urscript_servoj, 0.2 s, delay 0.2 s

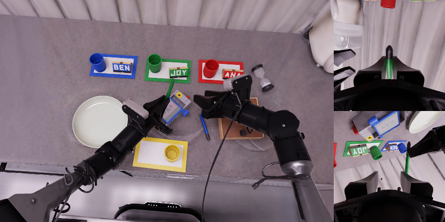R joints 4 92 -73 65 49 -52, 412 -120 204, 52 70 -49, -53 71 46, 43. L joints -36 102 -53 1 -39 -8, 410 -8 166, 80 -59 -7, 58 80 -12, 9. Camera 152 -26 762, 35 1 -94, 5 -100 1
servoj([0.0704, 1.6094, -1.2760, 1.1370, 0.8526, -0.9099]) # right
rq_move(127) # right
servoj([-0.6357, 1.7837, -0.9330, 0.0157, -0.6805, -0.1399]) # left
rq_move(227) # left

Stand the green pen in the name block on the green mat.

servoj([0.0998, 1.6687, -1.3437, 1.2614, 0.9664, -0.9982]) # right
rq_move(147) # right
servoj([-0.6377, 1.8073, -0.9280, 0.0244, -0.7406, -0.1405]) # left
rq_move(255) # left
